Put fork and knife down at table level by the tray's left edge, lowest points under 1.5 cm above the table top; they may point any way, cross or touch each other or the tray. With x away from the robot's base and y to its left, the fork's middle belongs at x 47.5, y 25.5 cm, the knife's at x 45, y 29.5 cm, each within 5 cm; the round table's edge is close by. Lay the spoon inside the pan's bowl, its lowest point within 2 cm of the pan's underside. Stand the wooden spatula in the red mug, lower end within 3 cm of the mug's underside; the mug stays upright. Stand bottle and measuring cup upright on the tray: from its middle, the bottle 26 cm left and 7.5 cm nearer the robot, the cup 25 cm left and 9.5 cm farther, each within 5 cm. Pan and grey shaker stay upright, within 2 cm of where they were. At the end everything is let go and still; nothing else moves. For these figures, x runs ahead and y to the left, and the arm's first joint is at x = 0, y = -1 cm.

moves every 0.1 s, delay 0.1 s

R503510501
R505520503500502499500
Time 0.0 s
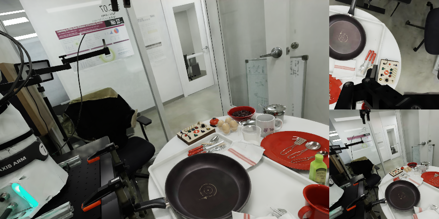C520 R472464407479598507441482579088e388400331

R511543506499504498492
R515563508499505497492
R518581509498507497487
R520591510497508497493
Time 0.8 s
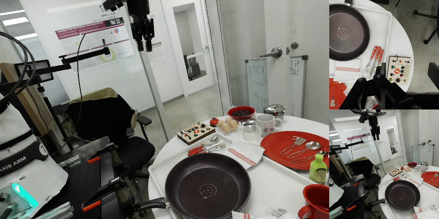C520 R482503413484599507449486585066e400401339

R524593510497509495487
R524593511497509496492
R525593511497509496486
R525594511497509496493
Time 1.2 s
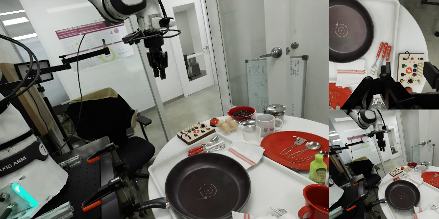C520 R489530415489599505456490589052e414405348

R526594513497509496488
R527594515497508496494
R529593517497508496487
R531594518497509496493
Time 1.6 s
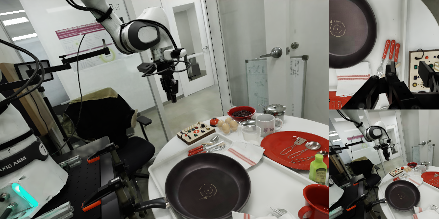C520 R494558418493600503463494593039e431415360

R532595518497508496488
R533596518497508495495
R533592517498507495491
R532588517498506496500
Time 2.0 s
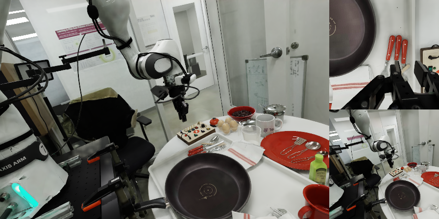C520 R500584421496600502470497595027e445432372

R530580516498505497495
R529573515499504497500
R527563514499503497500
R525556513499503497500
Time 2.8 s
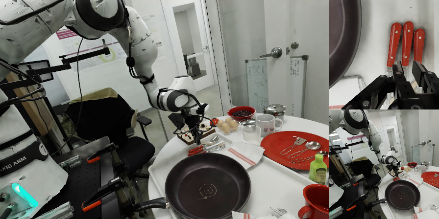C520 R511621426498600500475500597022e456466383

R511515505
R508508504
R506503502
R505500501
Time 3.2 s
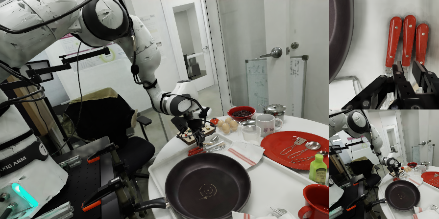C520 R513626428499600501475499597022e457471384

R504500500
R503500500
R502500499
R502500499
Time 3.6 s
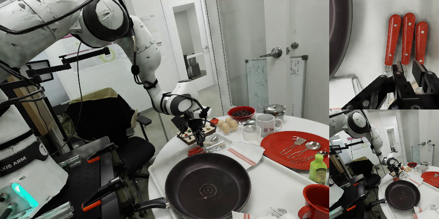C520 R513626428499600501475499597022e457472384

R502500499
R502500499
R502500499
hold
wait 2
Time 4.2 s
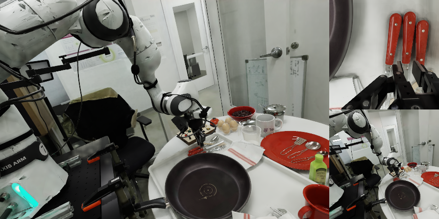C520 R514626428500600500476500597022e457472384

hold
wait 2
R502506501
R504511503
R505514504
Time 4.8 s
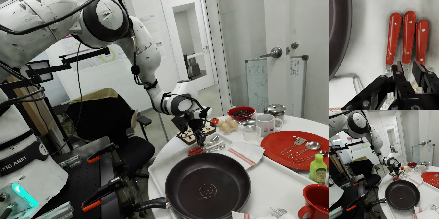C520 R514626428500600500476500597022e456473384

R505516504
R504512503
R503507502
R502503501
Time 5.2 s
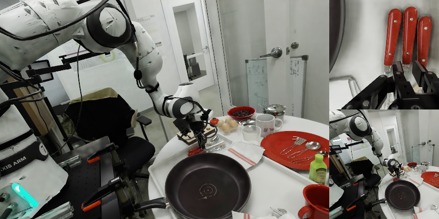C520 R515630429501600500476500597022e457476385

hold
hold
hold
hold
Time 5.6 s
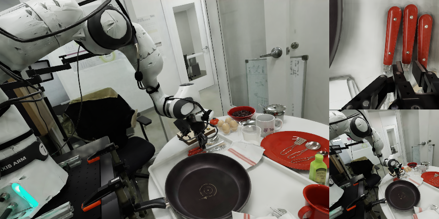C520 R516631429501600500476500597022e457478385

hold
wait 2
R500504500
R500507500
R500510500
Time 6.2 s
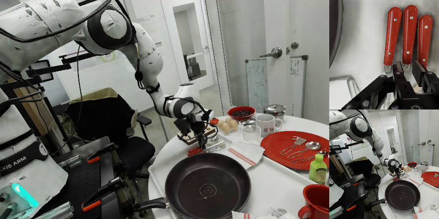C520 R515631429500600500476500597022e457478385

R501511500
R501510501
R501508501
R502506501
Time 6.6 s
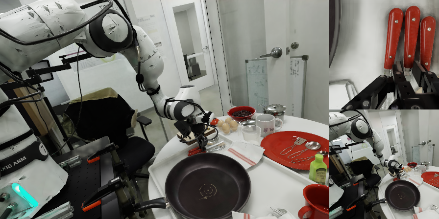C520 R515633429500600499476501597022e457480385

R502504501
R501503501500500500478
R501503501500500500478
R501503501500500500481
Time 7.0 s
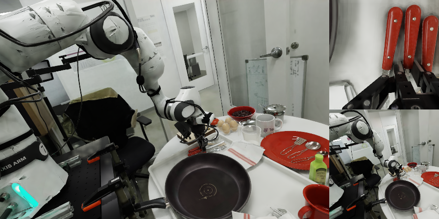C520 R515634429500600499476501597017e457481385

R501503501500500500485
R500494501500500500485
R500485501500500500485
R493470505
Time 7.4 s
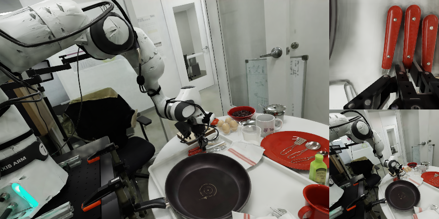C520 R516634429500600499476501597015e457481385

R486455510
R463449512500499501490
R441449513499498501490
R421456512499494501490
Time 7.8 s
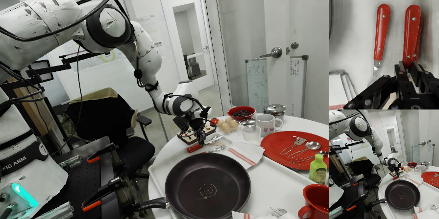C520 R514627434501600500475500597015e455475386

R411462512500490501490
R408470510500484500490
R411475509500479500490
R419481508501476500490
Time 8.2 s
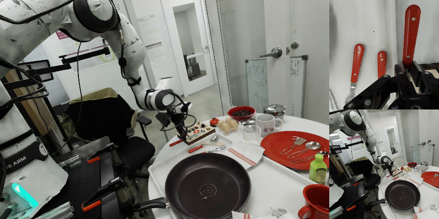C520 R491619441499600499464501593014e446463393

R428486508501474500490
R441497506502475500490
R452506505502476500490
R467518502502482500490
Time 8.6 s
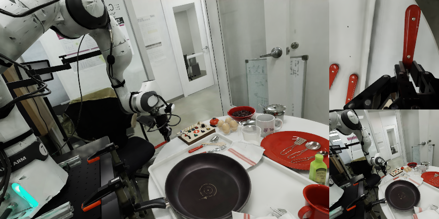C520 R470619445499600498444502583014e438458397

R479528501503487500490
R490532500503492499490
R497534501503495499490
R501528504503496499490
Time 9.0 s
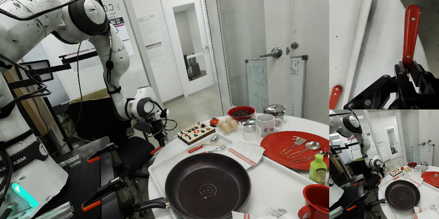C520 R462626445499600497435502576014e436462400

R503522506503497499490
R504513507503497499490
R504506507503497499490
R503502506503497499490
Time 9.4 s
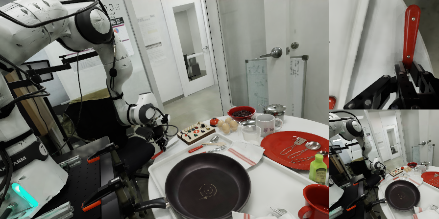C520 R462632444499600497435501576014e437469401

R503500505503497499490
R502499504503497499490
R502499503503497499490
R501499503503497499490
R501500503503497499490
R501500502502497499490
R501500502502497499490
R501499502502497499490
R501499503502497499490
R501499503502497499490
R501499503502497499490
R501499502502497499490
R501499502502497499490
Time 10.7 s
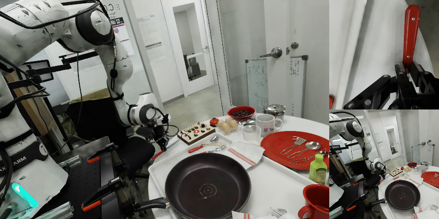C520 R463632445499600498435501576014e437469401

R501500502502498499490
hold
hold
R501503501
R501507501
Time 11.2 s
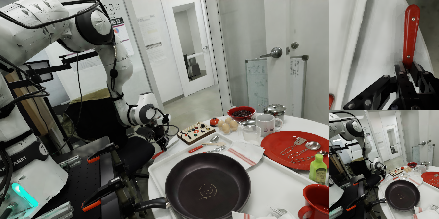C520 R463632446500600498434501575014e437470401

R500509501
R501510501
R501508502501499500514
R501505502501499500511
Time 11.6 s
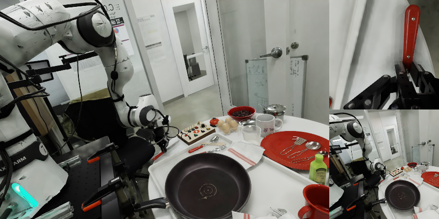C520 R463634445500600498434501575014e437471401

R502502503501499500511
R501501502
R501490502
R500480501
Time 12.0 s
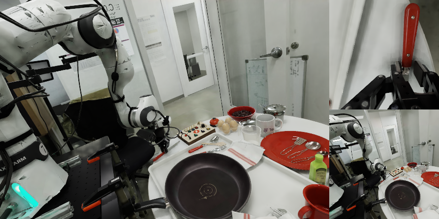C520 R463635446500600499434501575026e437472401

R506461498501501500500
R510444495501503500500
R526442483500509500500
R540446471499515501500
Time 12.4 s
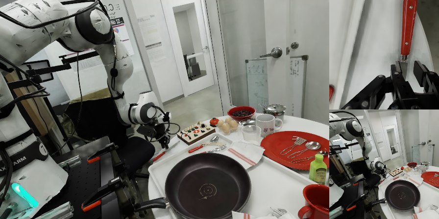C520 R466629448502600501434501575026e438468400

R556460459499522502500
R566474453499526503500
R570484452499528503500
R569489456500528503500
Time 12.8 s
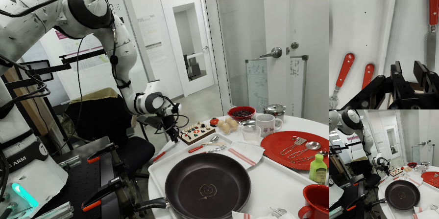C520 R485619438503600500450501587026e444459393

R563493465500527503500
R558496473500525503500
R547507481500521503500
R539519486501518502500
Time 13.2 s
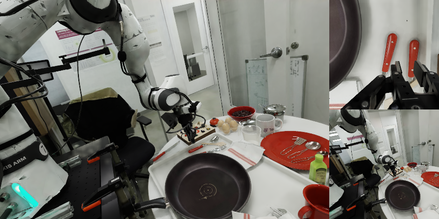C520 R506616425502600499472501596026e452460385

R524530493501513502500
R514537497501510502500
R506534501501507502500
R503528503501505502500
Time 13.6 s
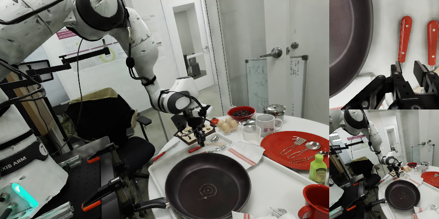C520 R514622421501600499483501599026e456466383

R502517504501504501500
R502509505501504501500
R501503504501503501500
R500501504501503501500
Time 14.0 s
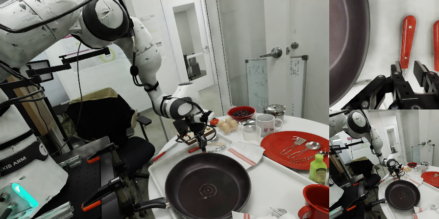C520 R514628421501600499484501599026e457472384

R499500502501503501500
R499500502501503502500
R498501502501503502500
R498501502501503502500
R498501501500503502500
R498501501500503502500
R497501501500503502500
R497501501501503502500
R497501501501503502500
R497507500501504502500
R497514499501504502500
R497518499501504502500
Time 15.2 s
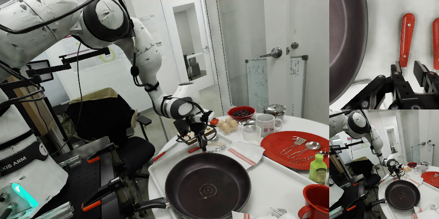C520 R515628422501600499485501599026e457473384

R498520499501504501500
R499517500501504501500
R501512501501504501500
R502508502501504500500
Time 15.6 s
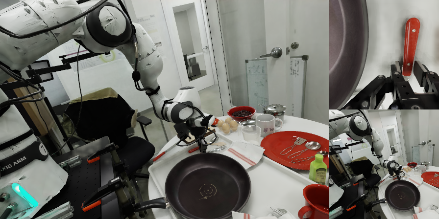C520 R514633421500600499485501599026e457477384

R502505503501504500500
R502503502501503500474
R501503502501503500474
R500502501501503501477
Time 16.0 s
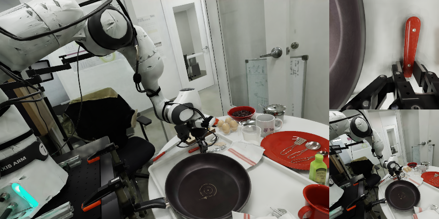C520 R514634421500600499486501599019e457478384

R500502501501503501484
R500494501501503501484
R500485501501503501484
R494470506501503501490
R488455509501503501490
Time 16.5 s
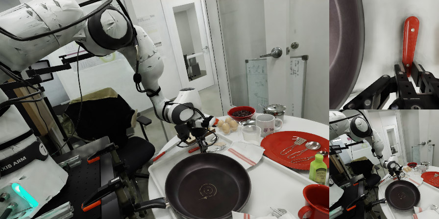C520 R515634422501600499486501599015e457477384

R465449512
R442448512500501502490
R421455512499496502490
R410461511500490502490
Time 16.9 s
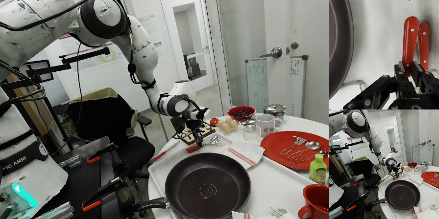C520 R510624427501600500485500599015e454469386

R408470509500484501490
R412476508500479501490
R424482505500475501490
R436486504500473501490
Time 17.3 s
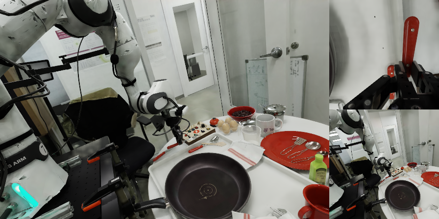C520 R485619434501600500468501595015e444458393

R449497502500476501490
R459506501500478501490
R472518499501485500490
R482528499501489500490
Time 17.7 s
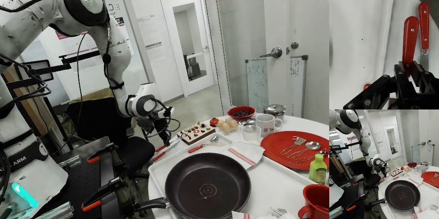C520 R470620436500600499447501585015e439457396

R490533498501494500490
R496534499501496500490
R500528503
R502522505
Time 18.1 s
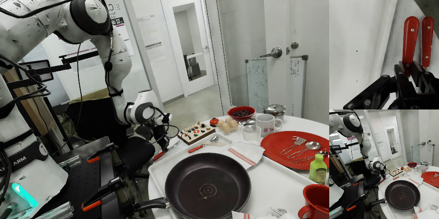C520 R466628435500600498442501582015e439463398

R502513505
R502507505
R502502504
R501500504
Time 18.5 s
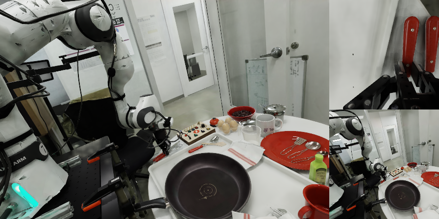C520 R466632435500600498442501581015e439468399

R500500503
R500500502
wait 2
R500503501
R500507501
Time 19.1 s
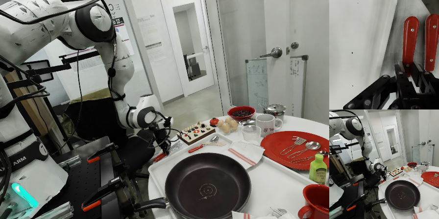C520 R466632436500600499442501581015e439468399

R499509501
R500510501
R500508502501500500514
R500505502501500500510
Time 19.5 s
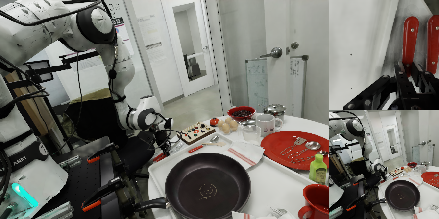C520 R466634435500600499441501581015e440470399

R500502502501500500510
R500501502
R500491502
R500482501
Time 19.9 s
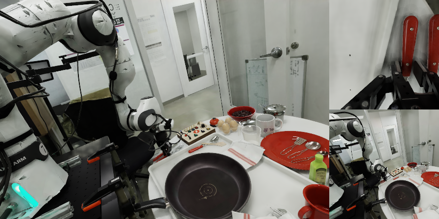C520 R466635436500600499441501581025e440470399

R502465501501501501500
R504449499500503501500
R514442496500509501500
R522442491499515502500
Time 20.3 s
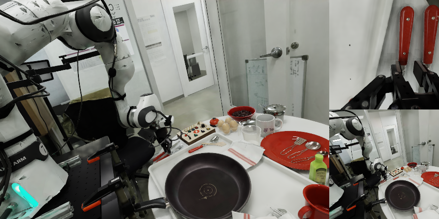C520 R469630438502600501442500581025e440467399

R538455487498524503506
R550468485498531503506
R559481486498536503508
R565490490499538503500
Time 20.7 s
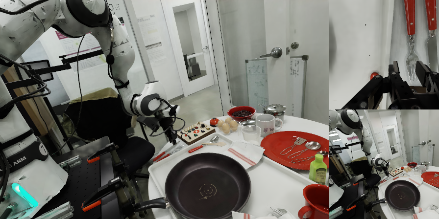C520 R482618437502600501459500591032e442458394

R567496495499539503507
R568500499500540502500
R568504501500540502506
R568507502500539502500
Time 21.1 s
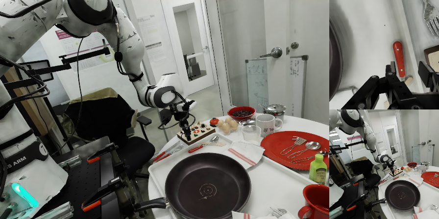C520 R503615433502600500495500600040e447460391

R565508503500538502505
R564508504501536502500
R559511505501533502505
R554513505501531502500
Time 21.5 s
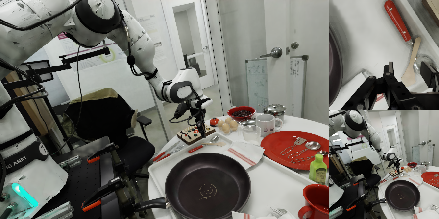C520 R523615432502600499530500595045e450468390

R545521506501527502500
R537529506501523502500
R525534507501517502500
R516536507501512502500
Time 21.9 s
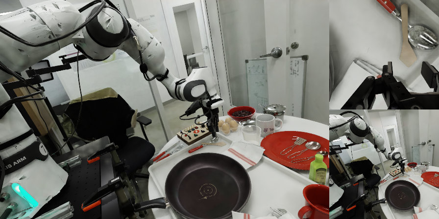C520 R536618431501600499552501586048e454480388

R509532507501508502500
R504526507502505502500
R502516507502504502500
R501507506501504502500
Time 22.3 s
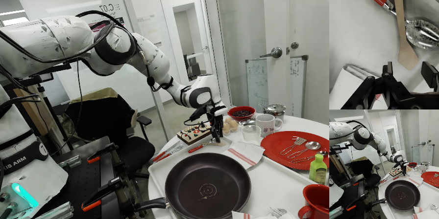C520 R539627432501600499556500583048e455492386

R500502505501504502500
R500499504501504502500
R499499503501504502500
R498500501501504503500
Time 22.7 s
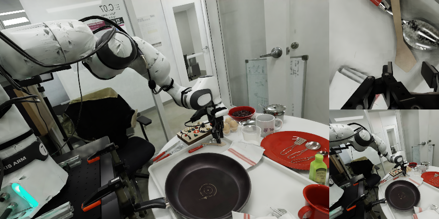C520 R540629433502600499556499583048e455495385

R497500501500504503500
R497500500500504503500
R497500501500504503500
R497500501501504502500
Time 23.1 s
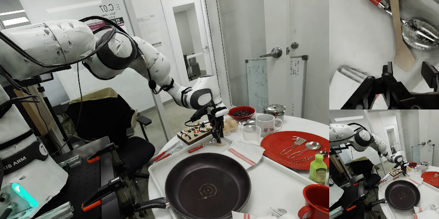C520 R540628433502600499556500583048e455495385

R497501501501504502500
R497501500501504502500
R497501500501504502500
R497501501501504502500
R497505501501503502500
R497509501501503502500
R498513501501502502500
R499516501501502502500
R499516501501502502500
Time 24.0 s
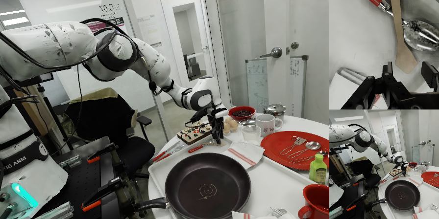C520 R540630433502600499556500583048e455497385

R499515501501502502500
R499511501501502502500
R499508502500502502500
R499505502500503503500
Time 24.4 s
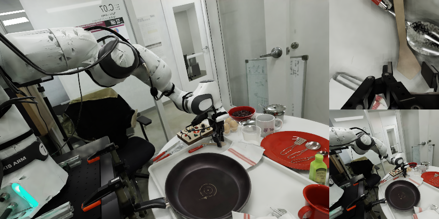C520 R540635432502600500556499583048e454502384

R499503502500503503500
R500502501500503502460
R500502500500503502460
R498503500500503502460
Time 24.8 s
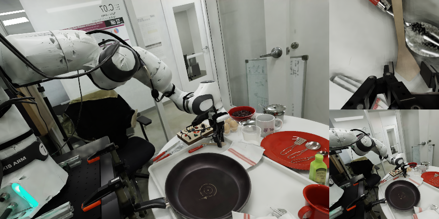C520 R540635433501600500555499583041e454504383

R497504499500503502464
R496496498500503502464
R494489496500503502464
R492478495500503502490e507460505
